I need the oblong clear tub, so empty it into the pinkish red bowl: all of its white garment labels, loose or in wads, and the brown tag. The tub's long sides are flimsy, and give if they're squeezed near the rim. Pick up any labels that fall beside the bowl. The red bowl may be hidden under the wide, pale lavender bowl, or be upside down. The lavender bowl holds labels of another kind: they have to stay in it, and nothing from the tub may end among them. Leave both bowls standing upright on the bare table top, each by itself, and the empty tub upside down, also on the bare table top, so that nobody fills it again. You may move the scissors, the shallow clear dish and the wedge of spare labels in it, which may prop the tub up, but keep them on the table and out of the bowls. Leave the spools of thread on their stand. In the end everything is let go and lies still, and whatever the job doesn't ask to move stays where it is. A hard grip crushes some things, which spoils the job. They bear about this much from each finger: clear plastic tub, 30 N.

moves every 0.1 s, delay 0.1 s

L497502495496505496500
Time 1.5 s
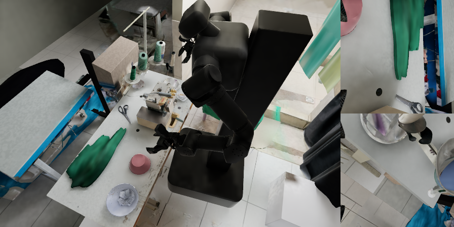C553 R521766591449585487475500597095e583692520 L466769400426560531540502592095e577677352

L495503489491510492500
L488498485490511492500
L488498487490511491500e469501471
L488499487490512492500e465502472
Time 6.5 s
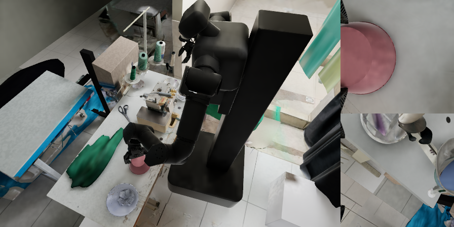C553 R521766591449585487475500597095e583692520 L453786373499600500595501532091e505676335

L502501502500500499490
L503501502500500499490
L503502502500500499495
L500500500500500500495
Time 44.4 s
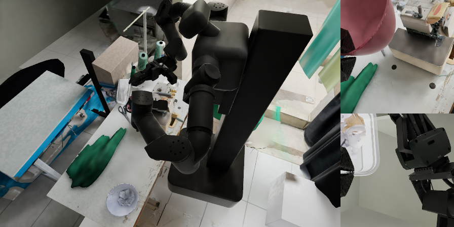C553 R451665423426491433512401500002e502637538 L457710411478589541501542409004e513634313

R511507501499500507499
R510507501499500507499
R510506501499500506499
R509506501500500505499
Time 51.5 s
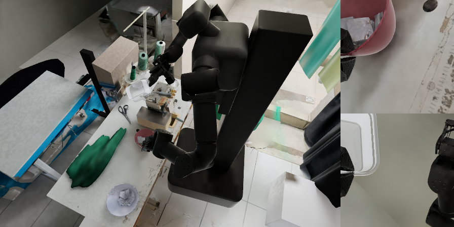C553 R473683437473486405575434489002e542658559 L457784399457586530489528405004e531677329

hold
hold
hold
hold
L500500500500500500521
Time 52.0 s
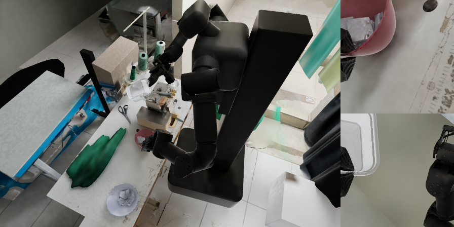C553 R473684437472487405575435487002e543658559 L457784399457586530489528405004e531677329

L500500500500500500521
L500500499500500500517
L500501499500500500507
hold
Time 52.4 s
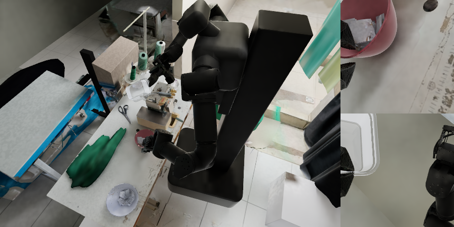C553 R473684437472487405575435487002e543658559 L456784399457585530489528405022e531677329

hold
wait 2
L510480494
L520461487
L509454497502503495500
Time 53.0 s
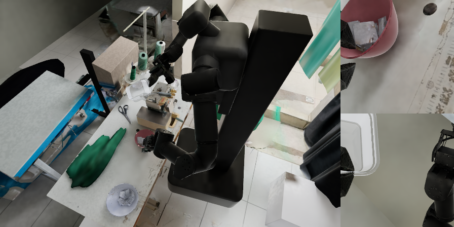C553 R473684437472487405575435487002e543658559 L458781398457585530489528405023e531675327

L496456512504505489500
L474451520505505489500
L468450523505504489500
L465448521506503489506
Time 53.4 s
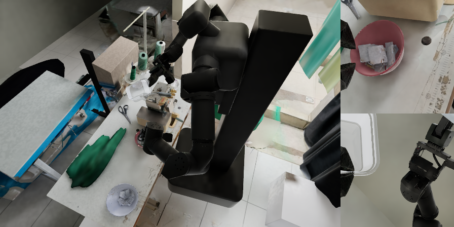C553 R473684437472487405575435487002e543658559 L459762403475590537490536407023e521664321

L467447519507503489506
L470447515507502489540
L474446513508500489540
L478444511509498489540
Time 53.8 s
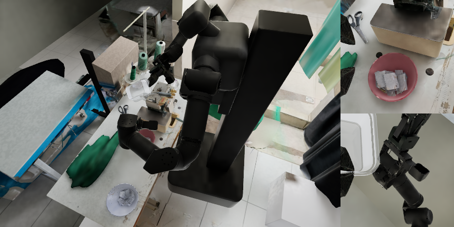C553 R473684437472487405575435487002e543658559 L450741410495588547496547412046e507663324

L482444509509497488540
L486445509508497488529
L489446511508497488518
L496448515506497487507
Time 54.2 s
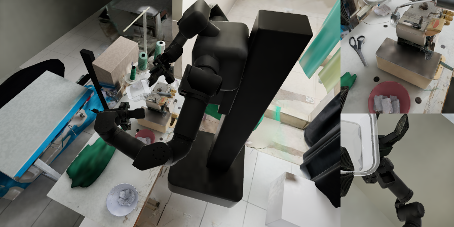C553 R473684437472487405575435487002e543658559 L445718415510581558510558419091e497659327

L502449518504498486500
L511450522502499486500
L515452524501500486500
L521454525500501485500
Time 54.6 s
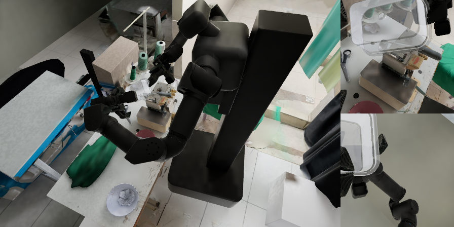C553 R473684437472487405575435487002e543658559 L448697423525573563526557422095e491656329

L523455526499501485500
L515473516500501492500
L504491505
hold
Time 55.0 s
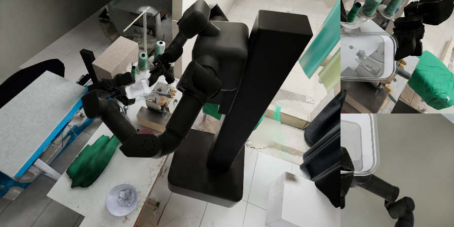C553 R473684437472487405575435487002e543658559 L455684431537569562535552422095e488655332

hold
L503505504499502499500
L505509507498503499500
L505509509498503499500
L503506507
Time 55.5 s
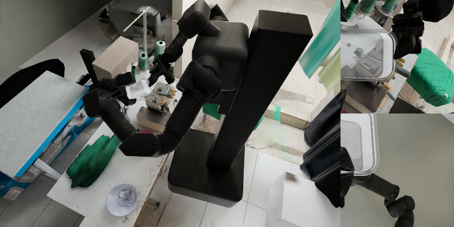C553 R473684437472487405575435487002e543658559 L456686432540569560533550420095e487657333

L502505505
L502504504
L503505504e497496500
L504506505e497495500
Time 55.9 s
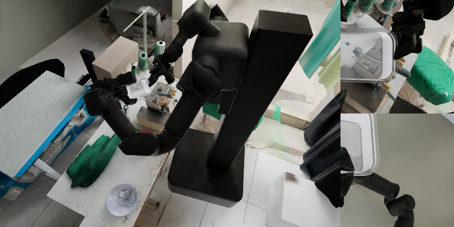C553 R473684437472487405575435487002e543658559 L457688434540569560533550420095e486658335

L503505503
L502503502
L501501501500501500494
L501500501500501500494
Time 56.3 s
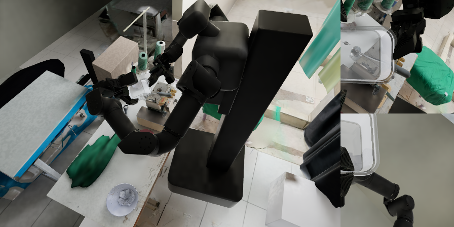C553 R473684437472487405575435487002e543658559 L458690435541570559533550420095e486657335

L500499501500500500488
L500499500500500500488
L500499500500500500488
L500499500500500500488
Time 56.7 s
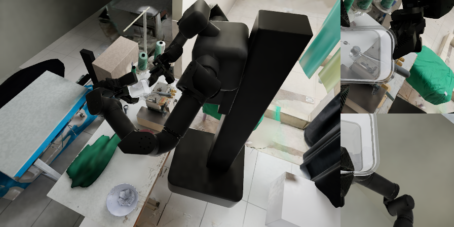C553 R473684437472487405575435487002e543658559 L458690436541570559533549419083e485657335

L500499500500500500488
L500500500500500500488
L500500500500500500488
L500500500500500500488
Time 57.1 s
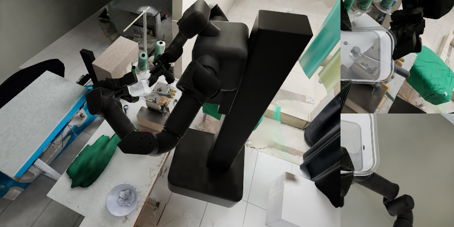C553 R473684437472487405574434487002e543658559 L458690436541569559533549419073e485657335

L500500500500500500494
L500500500500500500494
L500500500500500500494
L500500500500500500504
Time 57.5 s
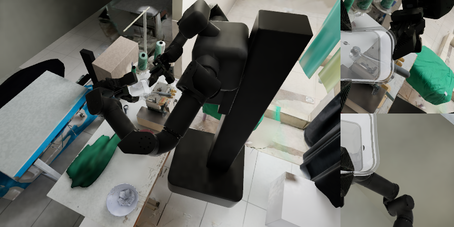C553 R473684437472487405574434487002e543658559 L458690436541570559533549419072e485657335

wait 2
R500500500500500500527
R500500500500500500527
R500500500500500500521
R500500500500500500508
hold
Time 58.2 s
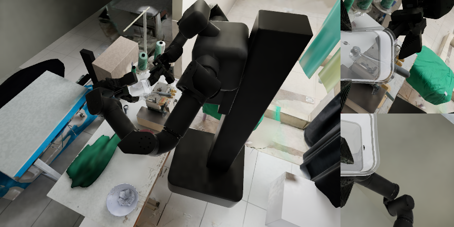C553 R473684437472487405574434487026e543658559 L458690436541570559533549419072e485657335

hold
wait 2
R501501505
R503501509
R503502511
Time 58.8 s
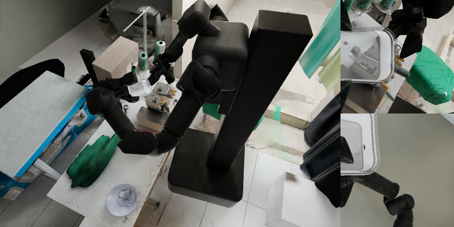C553 R473684438473487405575435488027e544658559 L458690436541570559533549419072e485657335

R503503510
R502503509
R502503509
R502503507
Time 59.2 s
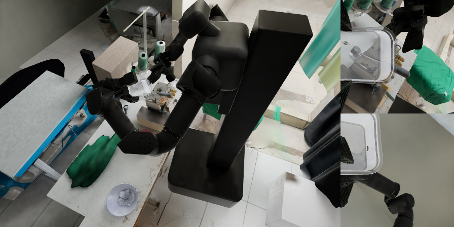C553 R474684442473486405575435488027e546656561 L458690436541570559533549419072e485657335

R502503506
R502503506
R502503506
R502503506
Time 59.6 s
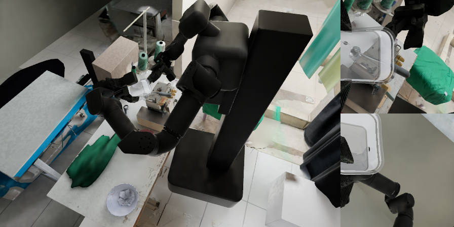C553 R475684444473486405575435488027e547655561 L458690436541570559533549419072e485657335

R502503506
R501503505
R501503505
R501503505
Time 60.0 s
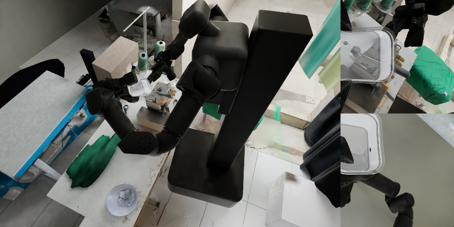C553 R475685446473486405575435488027e548654562 L458690436541570559533549419072e485657335

R502503505
R502503505
R502502505
R502502505
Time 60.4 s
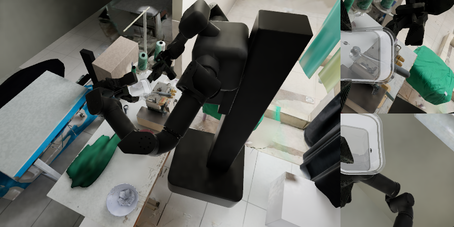C553 R476685448472487405575435488027e549654562 L458690436541570559533549419072e485657335

R502502505
R501502504
R501502502
R501502501
